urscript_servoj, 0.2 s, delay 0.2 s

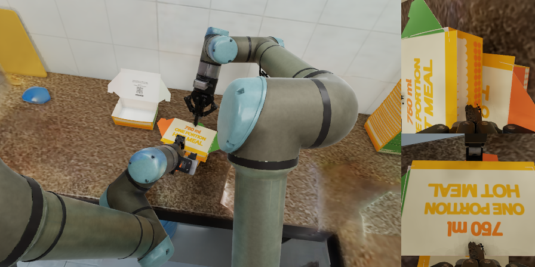R joints 92 -53 68 -80 -79 24, 604 -99 122, -43 19 -88, 41 91 0, 0. L joints 30 -71 134 -193 -65 -116, 484 -43 94, 65 -29 -71, -64 29 -71, 1. Camera -25 -14 772, 66 -11 -75, -7 -99 9
servoj([1.6055, -0.9220, 1.1873, -1.3927, -1.3744, 0.4228]) # right
rq_move(255) # right
servoj([0.5207, -1.2436, 2.3443, -3.3632, -1.1397, -2.0315]) # left
rq_move(253) # left

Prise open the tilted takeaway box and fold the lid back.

servoj([0.5499, -1.3819, 2.2440, -3.1366, -1.1582, -2.0066]) # left
rq_move(254) # left
